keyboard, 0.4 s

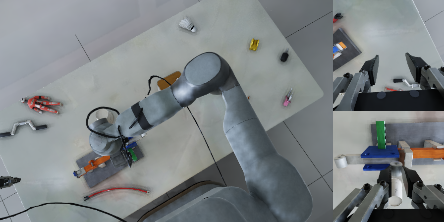R -183 1205 164, -6 99 8, -87 -1 -50, 20. L -561 1176 37, 21 97 12, -98 21 0, 44. Camera 1365, 0 97 24, 100 0 0

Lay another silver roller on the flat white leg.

R> d4 f5 w1 q1 l1 x20
